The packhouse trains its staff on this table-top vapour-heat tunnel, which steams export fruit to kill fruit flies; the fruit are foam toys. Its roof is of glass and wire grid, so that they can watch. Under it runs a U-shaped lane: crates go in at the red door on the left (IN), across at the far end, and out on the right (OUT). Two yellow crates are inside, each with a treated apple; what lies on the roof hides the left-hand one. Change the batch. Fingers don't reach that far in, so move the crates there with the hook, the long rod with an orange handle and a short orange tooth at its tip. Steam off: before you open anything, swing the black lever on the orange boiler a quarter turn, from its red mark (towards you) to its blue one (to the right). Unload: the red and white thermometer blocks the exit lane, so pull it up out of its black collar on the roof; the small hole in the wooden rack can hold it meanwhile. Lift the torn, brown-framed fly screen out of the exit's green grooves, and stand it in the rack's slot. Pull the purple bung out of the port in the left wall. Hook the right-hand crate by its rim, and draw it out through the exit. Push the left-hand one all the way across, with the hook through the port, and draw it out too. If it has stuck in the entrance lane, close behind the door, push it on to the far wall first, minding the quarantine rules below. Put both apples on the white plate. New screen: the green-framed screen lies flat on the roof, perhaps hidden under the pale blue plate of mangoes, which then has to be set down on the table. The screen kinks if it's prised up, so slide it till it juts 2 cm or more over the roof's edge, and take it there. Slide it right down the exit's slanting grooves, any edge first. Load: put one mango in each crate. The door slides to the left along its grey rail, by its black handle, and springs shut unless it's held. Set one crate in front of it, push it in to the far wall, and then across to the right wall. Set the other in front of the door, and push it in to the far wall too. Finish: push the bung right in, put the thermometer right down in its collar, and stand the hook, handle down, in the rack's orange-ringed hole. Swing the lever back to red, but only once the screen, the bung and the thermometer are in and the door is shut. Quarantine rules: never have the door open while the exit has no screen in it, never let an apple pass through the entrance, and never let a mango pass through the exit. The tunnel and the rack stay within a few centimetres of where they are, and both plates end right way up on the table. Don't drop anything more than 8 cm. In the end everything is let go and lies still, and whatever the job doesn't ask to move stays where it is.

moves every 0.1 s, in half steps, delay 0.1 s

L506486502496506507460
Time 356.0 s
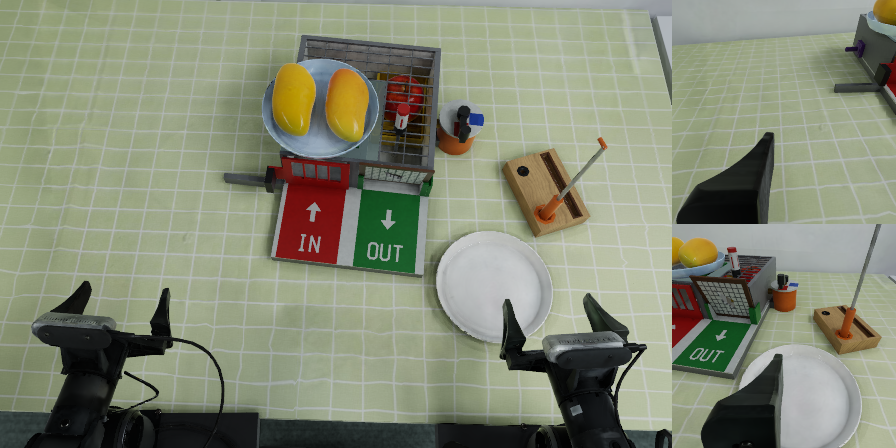C567 R564676297495531595600497506101 L422680304505535594599507492101

L510472503490512515460
L518454510486520525460
L523444517481524531460
L527442523480528536467
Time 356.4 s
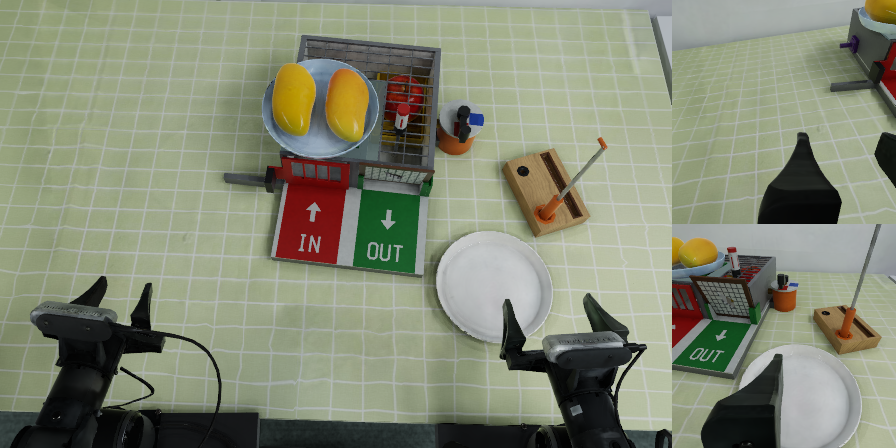C567 R564676297495531595600497506101 L424674305508541591597517484037

L531444529479530537484
L535450536480532536500
L538454538481532534500
L537458543483530535500
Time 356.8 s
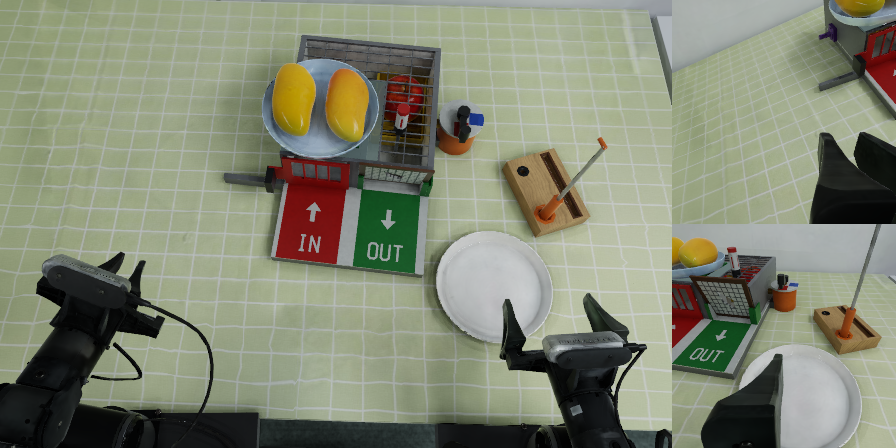C567 R564676297495531595600497506101 L429665310514552584589531466021

L536460547483530535500
L538464551484530534500
L544466551487532534500
R497478510493500502460 L549474553485534532500
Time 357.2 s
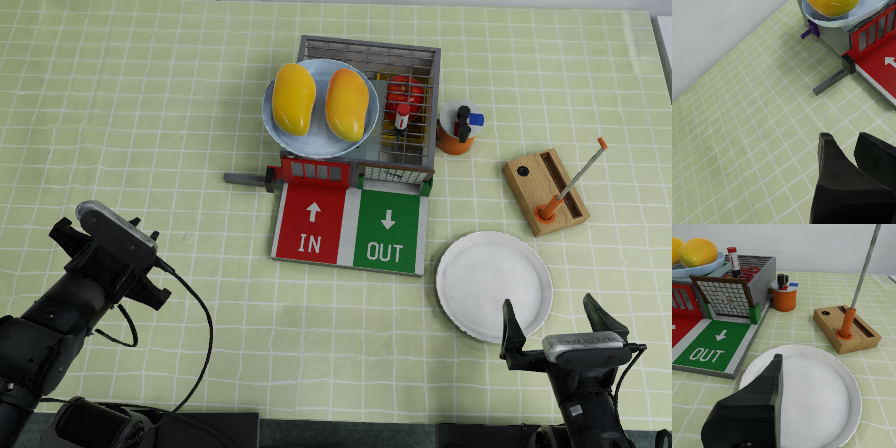C567 R564676297495531595600497506101 L435657319517563576572545447021

R492456519485500503460 L552480556484534531500
R489436538482498503460 L549490550485532529500
R487432552480498502474 L549498544486530525500
R486440559479498500488 L546500539487526521500
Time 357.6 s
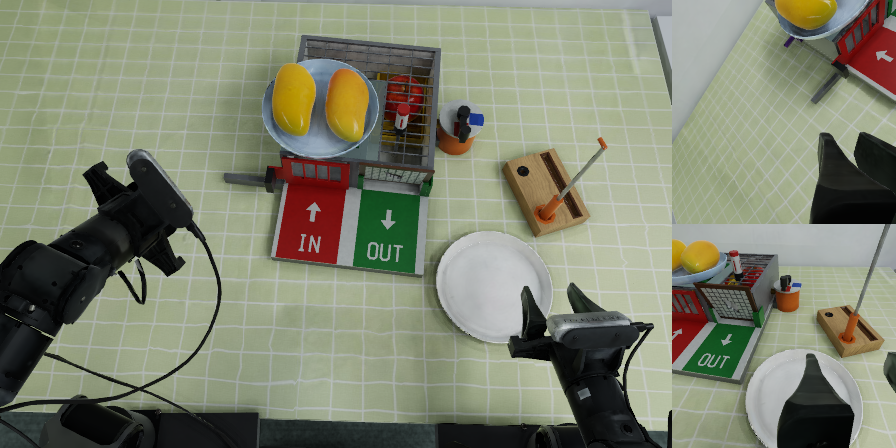C567 R563668302494541591600500507044 L443653328518571568552552432021

R484448568482500500500 L545504536489526519500
R482458574482500500500 L545508533489524519500
R483464578482502500500 L545508533490524518500
R488472561489502498500 L534506524491518513500
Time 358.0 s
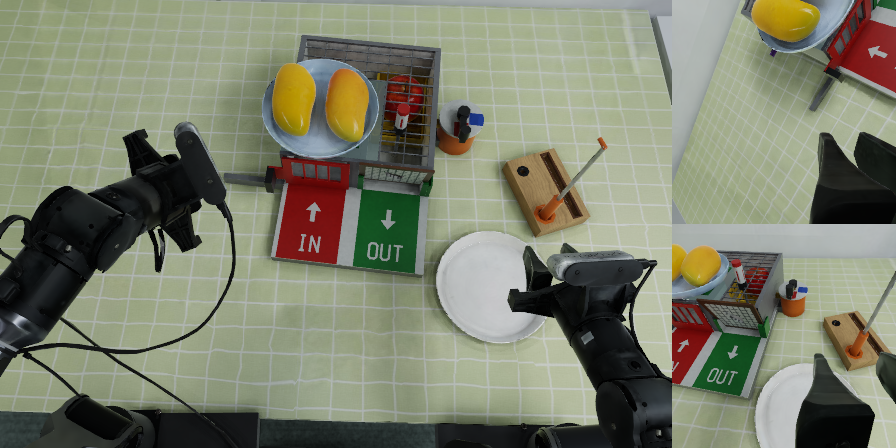C567 R560660314492551586600502508041 L450655335518577561536552423021

R487482565489502498500 L536510523493518515500
R484494571484500497500 L542512525491520516500
R481498581481500497500 L546516529490524518500
R484498562486500498500 L534512524493518515500
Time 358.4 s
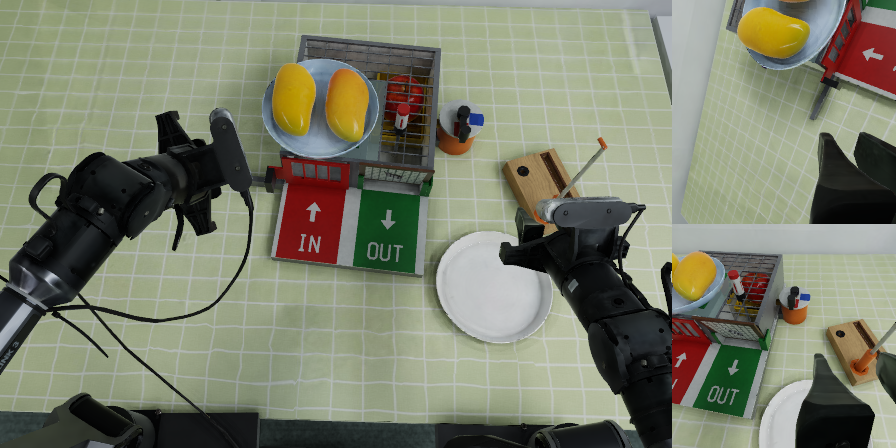C567 R558658325493557582600502507041 L456656340518581556524551418021

R484508562489500498500 L536516523493520515500
R483518569487500497500 L541518522493520515500
R478518581487500497500 L548522528490524518500
R482514564490500497500 L537520518493518515500
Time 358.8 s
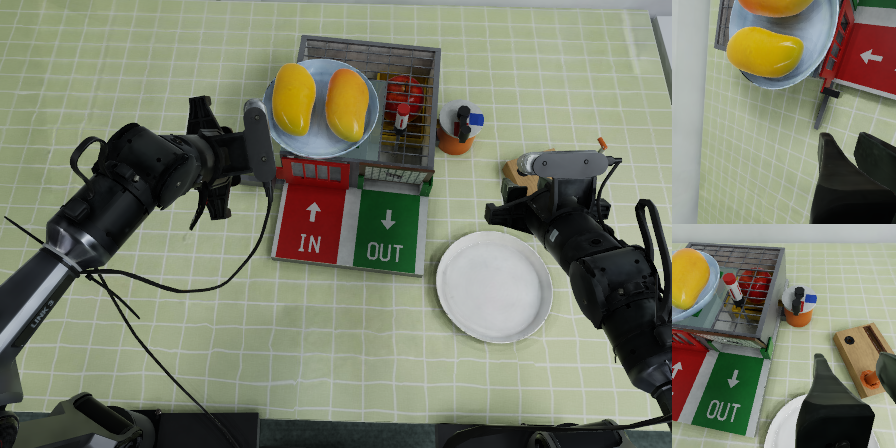C567 R555660337494565576600502506041 L462658345517584551510550414021

R482518561491500498500 L538522517493520515500
R479528564490500497500 L543526518493522515500
R476538574487500497500 L549528523491524516500
R480528557490500497500 L538524517493520515500
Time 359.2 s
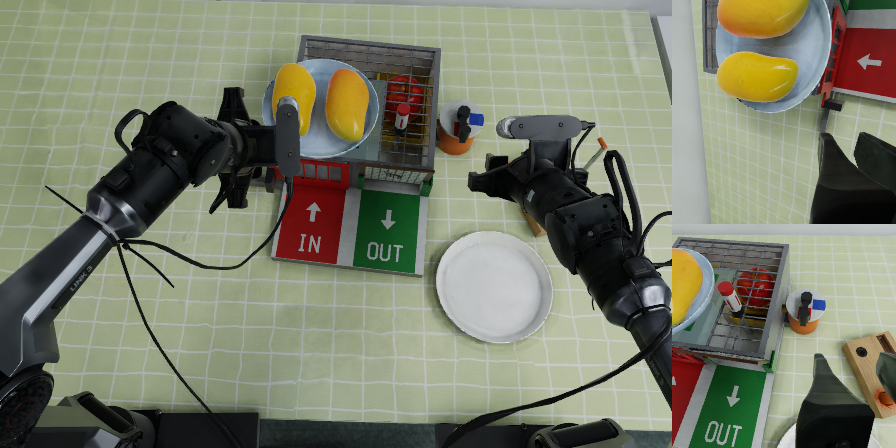C567 R551665347495569572600502506041 L468662349516587546496547412021

R483530551491500498500 L536526513493518515500
R482532545493500496500 L533526510494518513500
R484534544493500496500 L533526510494516513500
R486528538493500496500 L529522509494514510500
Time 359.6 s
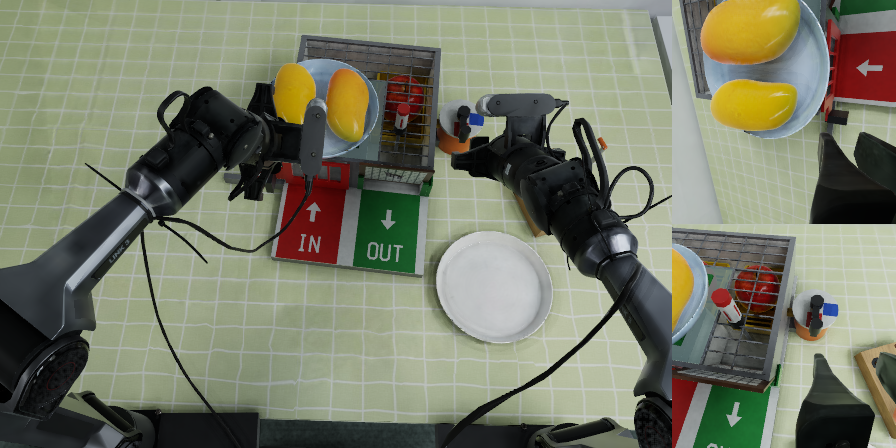C567 R549669354496572569600501505041 L473665351514590542486544411021

R488522532494498498500 L525518505495512509500
R493514520 L517512502496510507500
R494512516 L516512500498508506500
R494512516 L513512500496508505500
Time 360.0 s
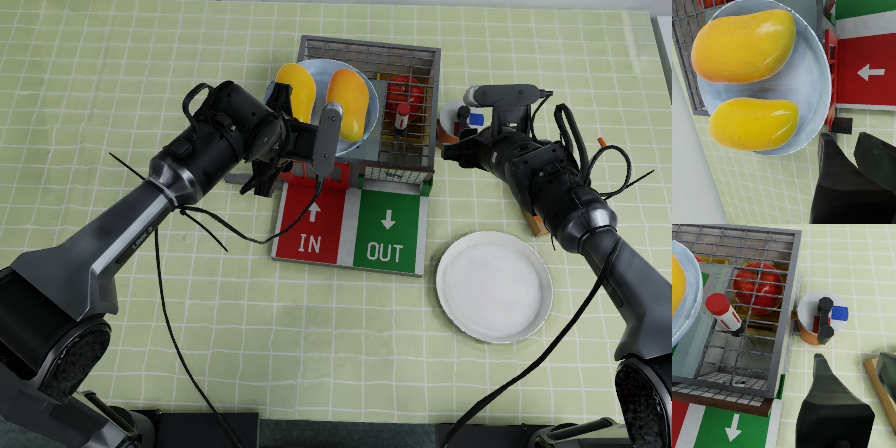C567 R547673359496574567600501505041 L477668353513591540479542411021

R493512518497500497500 L513512500496508505500
R493512518 L513512500496506505500
R493512518 L514512499498506506500
R494514516 L517512499496506505500
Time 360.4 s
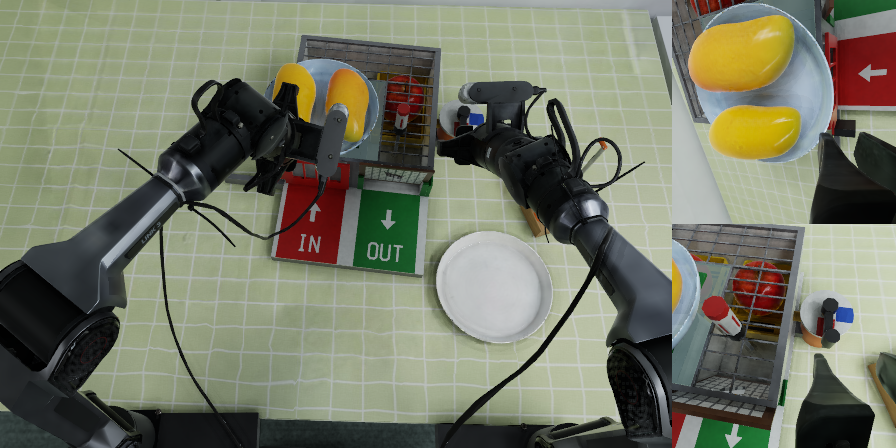C567 R546675361496575566600500505041 L478670354512591539476540412021

R495510512 L513510498496506505500
R495504509 L507506498497504503500
R496498507 L505504497
R496496507 L505504497
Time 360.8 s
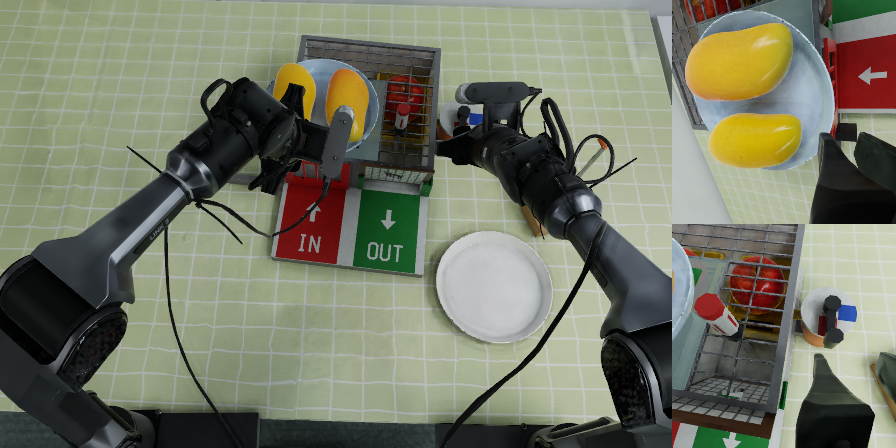C567 R546677361497576565600500505041 L479670354512592538474540412021

R496496507 L505504497
R496498507 L505504497
R498498506 L504504495
R499498504 L503502497
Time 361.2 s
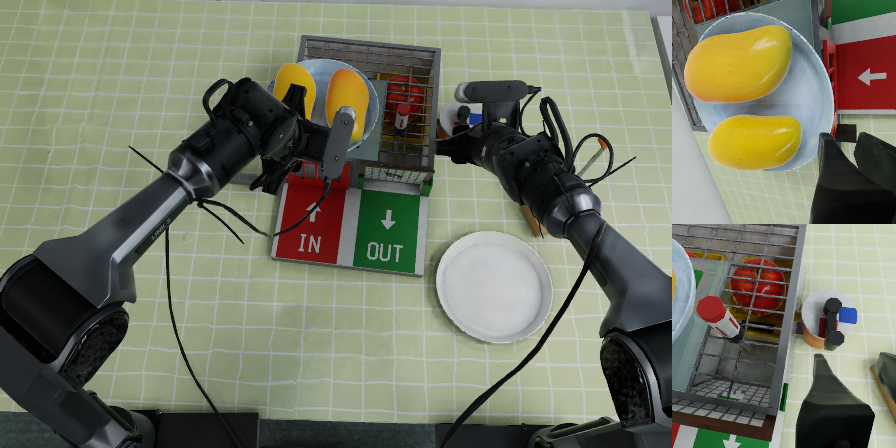C567 R545676362497576565600500505041 L480671354512592537473539412021

hold
hold
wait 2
R502516513498500499500
R505530525
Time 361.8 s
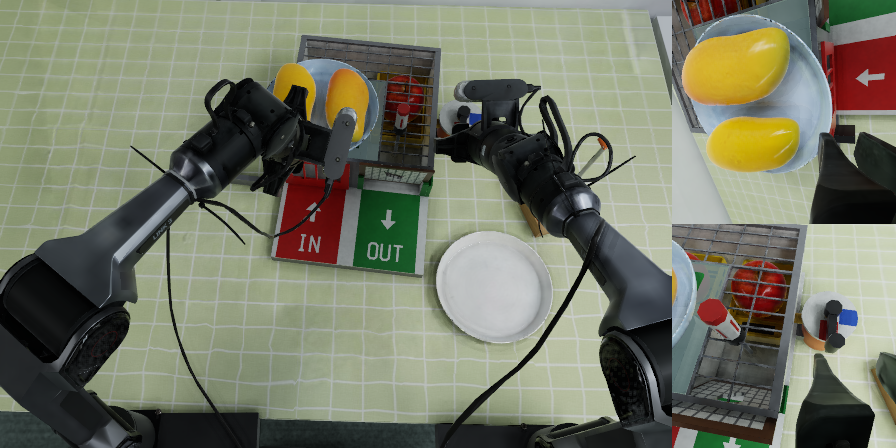C567 R545677363497575566600500506041 L480671353512592537473539412021

R505536531497502500500 L502516507
R509534529 L504530514
R509526526 L504538517
R508518518 L504534517
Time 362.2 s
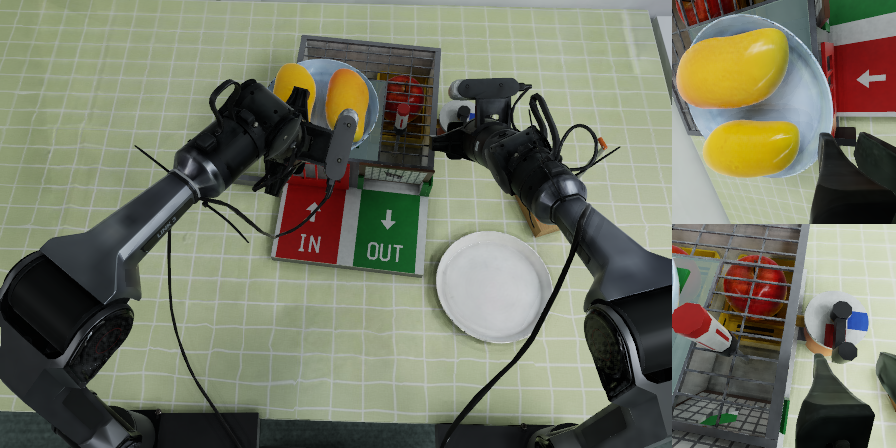C567 R545683368497577564600500505041 L481674354511593536472538412021

R508514515 L501528517
R508510512 L500524516
R508508512 L500522513
R508508509 L498522511
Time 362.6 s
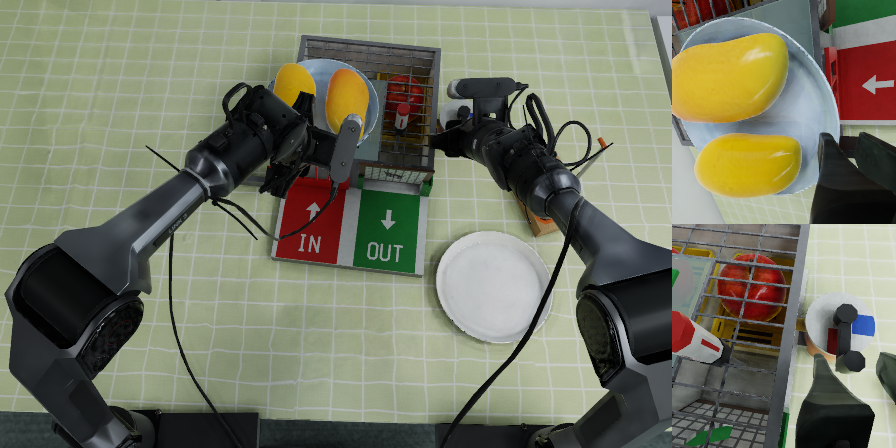C567 R545685370497577564600500505041 L482678355512593536472538412021

R508508509 L497520513
R509508508 L495520515
R509506508 L495518515
R509504505 L495514512
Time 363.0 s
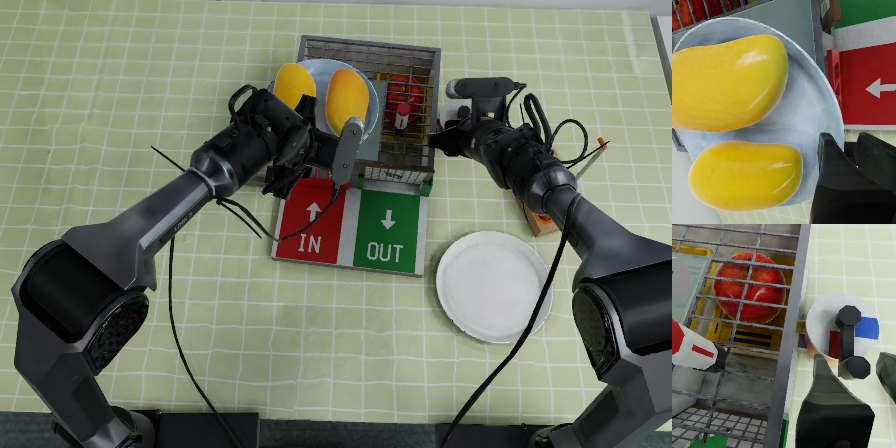C567 R545687371497577564600500505041 L482680356512593536471538412021

R507500504 L495508509
R509500502 L493504508
R509500502 L492504506
R507500501500504500468 L492504506501498498479
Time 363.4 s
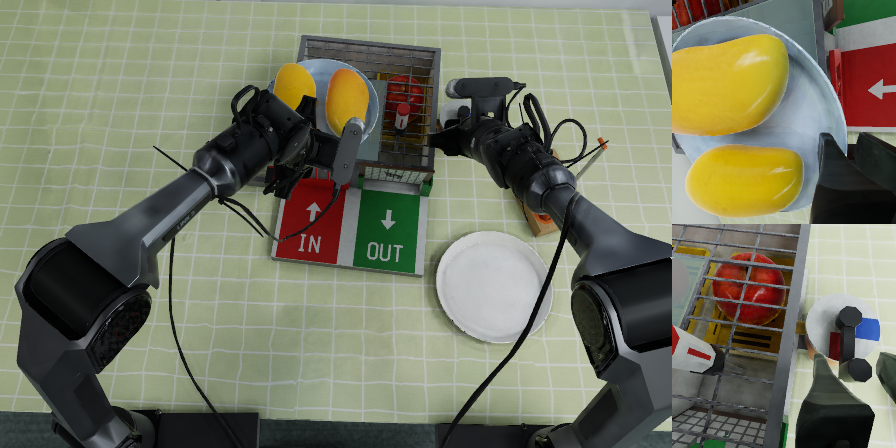C567 R545687371497576564600500505041 L482681357512593536471538412021

R506500500500502500468 L493504508501498498479
R503500500500502500483 L495502506501498498494
R503500500500502500494 L494506498
R503500500500502500494 L494506498
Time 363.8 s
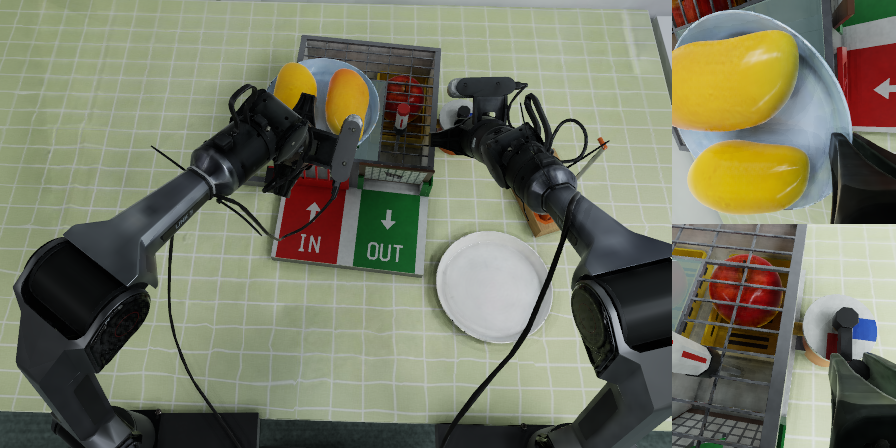C567 R546687371497576565600500504017 L482681358513592537472540412003

R503500500500500500494 L495506496
L495504496
L495504496
L495504496
L495504496
L497502497
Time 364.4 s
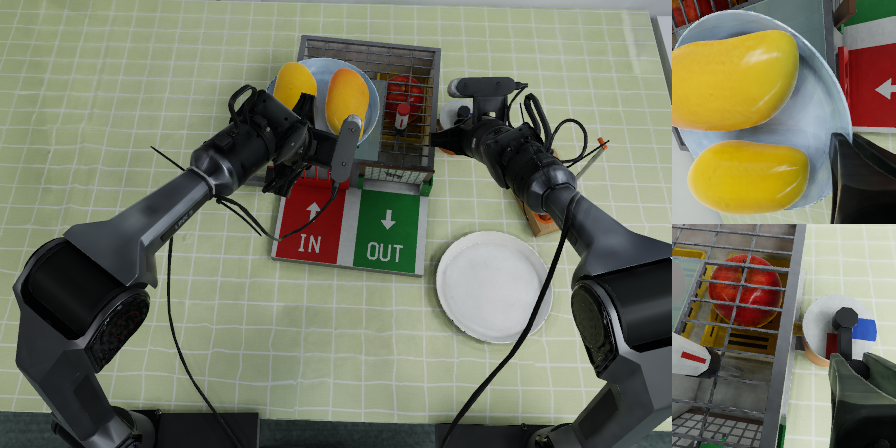C567 R546687371497576565600500504017 L482681358513592538472540413003

hold
hold
hold
R517498502
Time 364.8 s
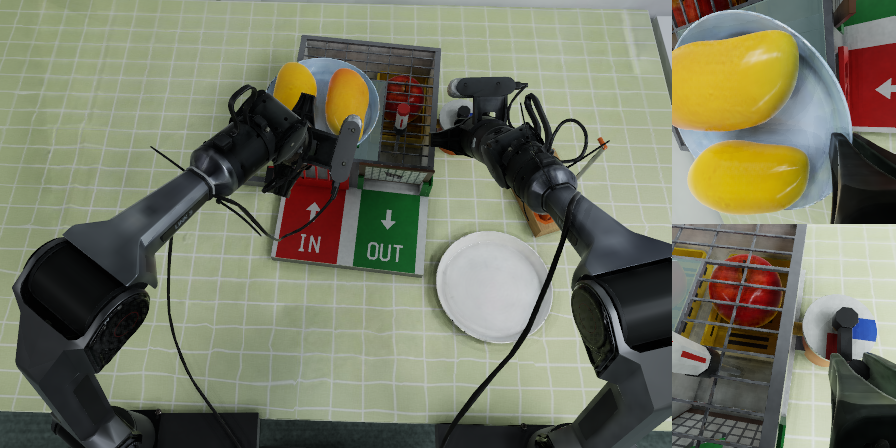C567 R546687371497576565600500505017 L482681358513592538472540413003

R534498503
R548498509
R548500515
R540500521
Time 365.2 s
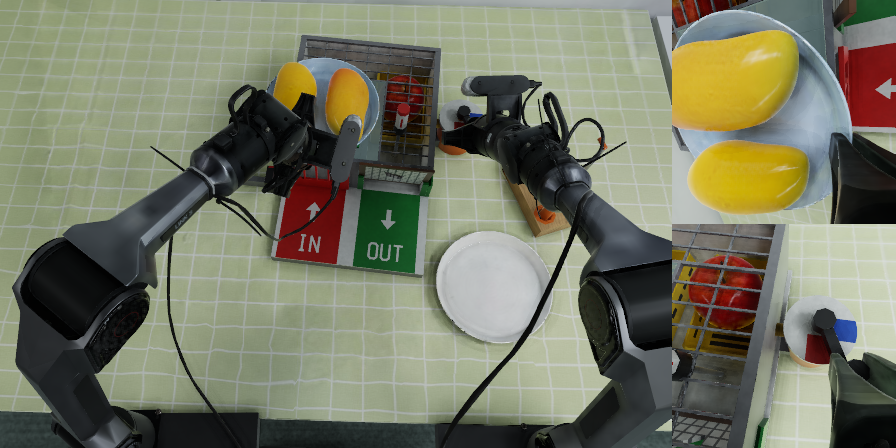C567 R553687372498576565600499504017 L482681358513592538472540413003

R536500526
R523500520
R517500520 L498488499
R514500520 L500478497
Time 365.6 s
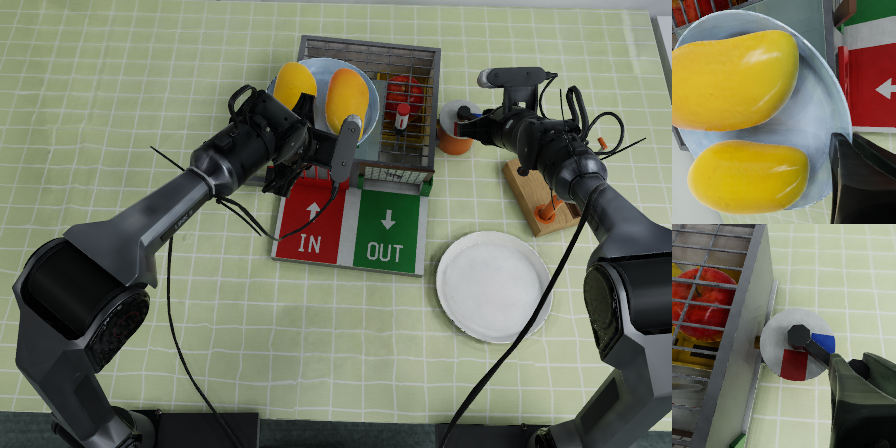C567 R557687376497576565600500505017 L482681358513592538472540413003

R513500522 L500472497
R510500516 L501472498
R507500514 L504470501
R507500514 L509468502
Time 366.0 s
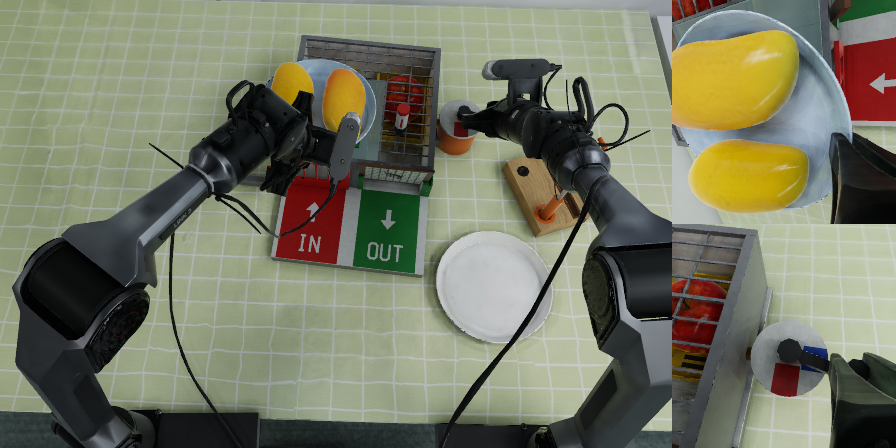C567 R559687380497576565600500505017 L481679357510593536473537411003

R505500515 L510464503504502495498
R505500515 L512462505505502494498
R504500514 L513460506505504494498
R503500508 L516464509507504492498
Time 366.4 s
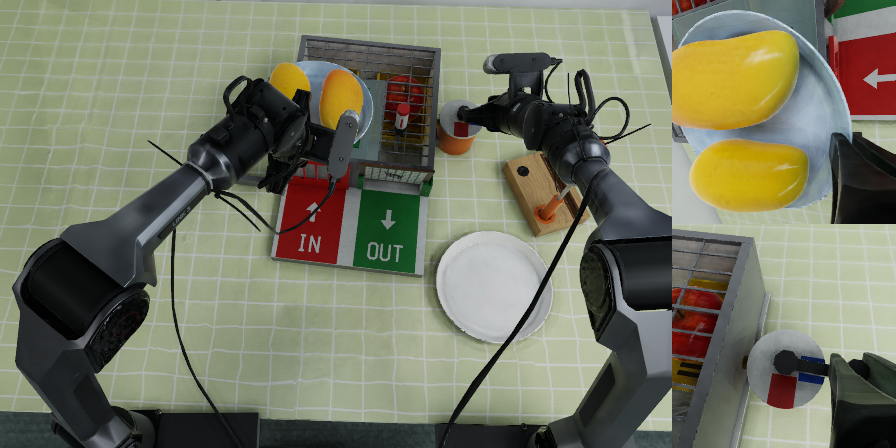C567 R560687382497576565600499506017 L480678356509594533473534410003

R503500505 L518466510509504492498
R503500505 L519470511511504491498
R503498505 L521470513511504491498
R503500505 L519472511511504491498
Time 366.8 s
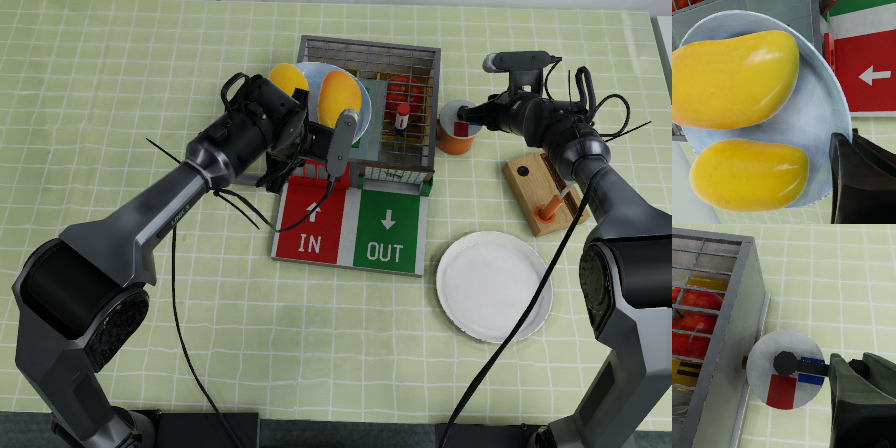C567 R560687382497576564600499506017 L479677356508594532472533410003

R503498505 L521470513511504491498
R503500505 L519472511509504492498
R503500505 L516474512509502492498
R503500505 L511480512508502494498
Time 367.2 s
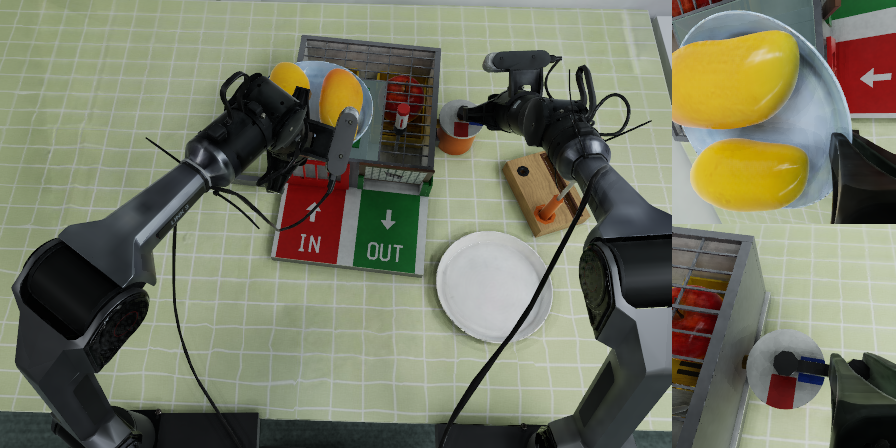C567 R560687382497577564600499506017 L480676356510594533472535410003

R503498505 L509486508507502495498
R503498505 L506492505
R503500505 L503496503
R503500505
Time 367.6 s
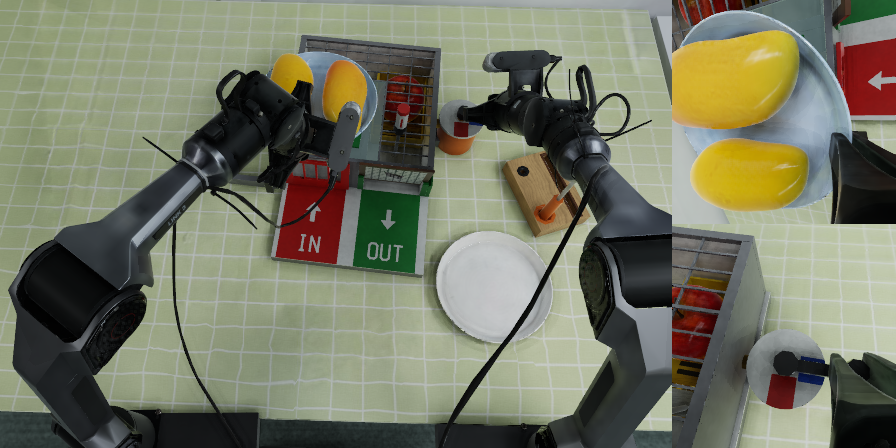C567 R560687382497577564600499506017 L481674358512593536473538412003

R503498505
R503498505
R503500505502504501524 L478502486500492500498
R503500505502504501524 L454504471500484500498
R500476494502502501514 L433508458500476500498
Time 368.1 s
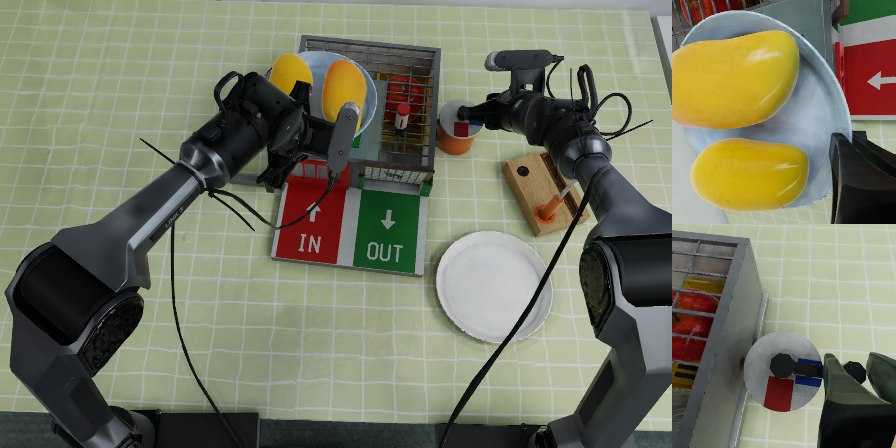C567 R561687383498576564600501503039 L479673355512592536475538411003

R490454481 L423512455499472502498
R488446477 L429512463499474502498
R464442474506496505500 L429512463500474503498
R441444473510494513500 L425512459500474503498
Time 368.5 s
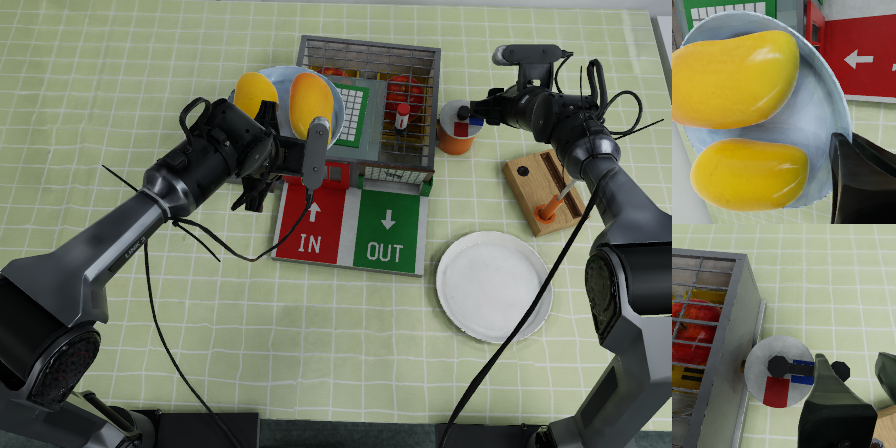C567 R561681381497575566600501503040 L469674348508592538487538409003

R433454474510494516500 L431512464497476503498
R420474479513496522500 L428512462497476503498
R411488481518498526500 L425514459497474503498
R419496483517500523500 L430514461497476503498
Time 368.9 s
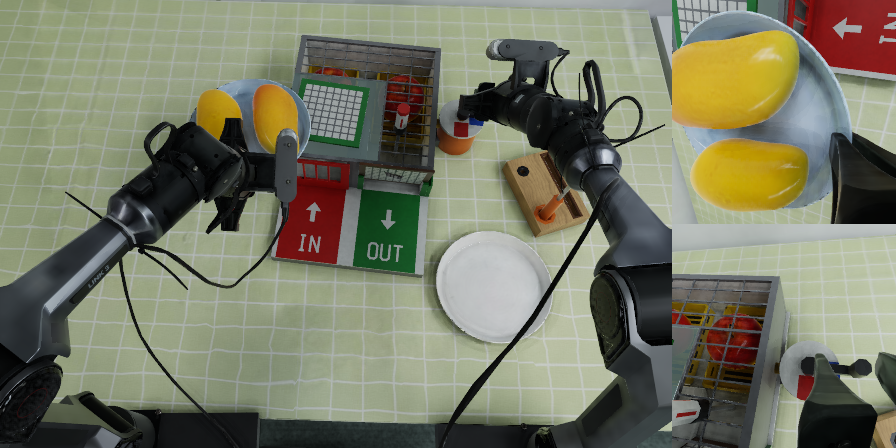C567 R551676379489569571599513503040 L458674341503592538499538408003

R428500480517506523500 L429516460499474504498
R436502477517512523500 L424516456499474504498
R447502476516512521500 L430516461497476503498
R461500472514518520500 L428524462497476503498
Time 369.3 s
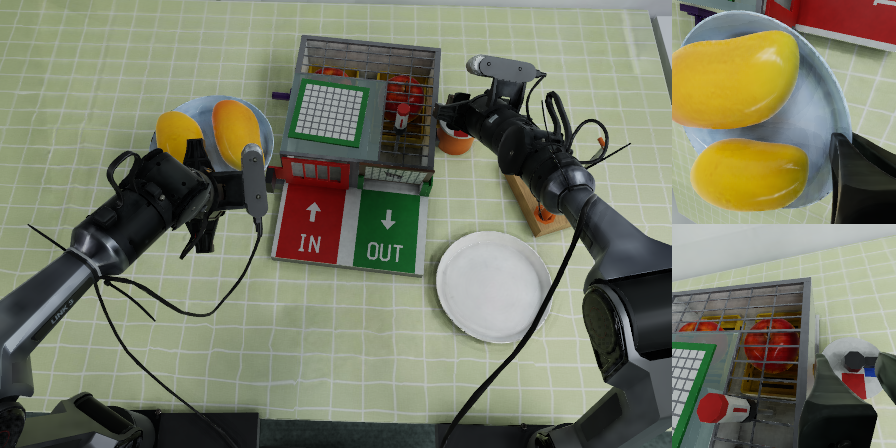C567 R542678377486561578597525498040 L447675334498592539511539408003

R473500467516522519500 L425530459497476503498
R482498469514522515500 L432532463497478503498
R494496464512524510500 L433538464497478503498
R504494461513526509500 L432546463497476503498
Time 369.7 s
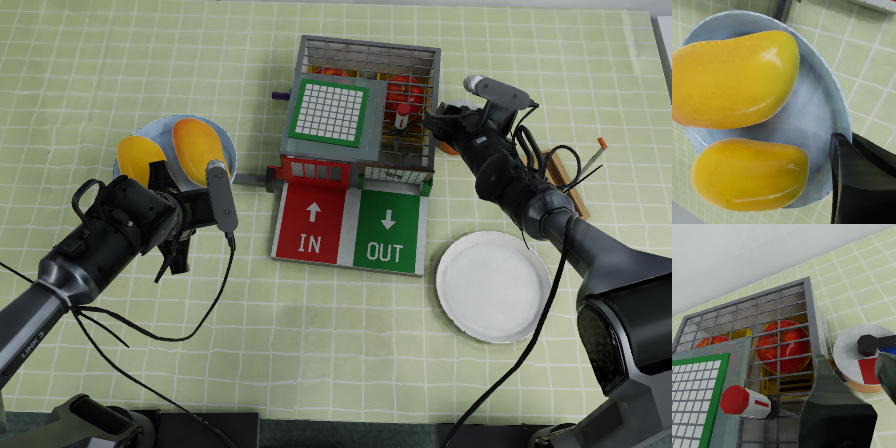C567 R541678373492554584592535486040 L437678328494592538522538410003

R506492463512524505500 L439544466499478504498
R515494458511526502500 L439550466499480504498
R523494451511528499500 L438558468497480503498
R525496453510524498500 L444556470497482503498
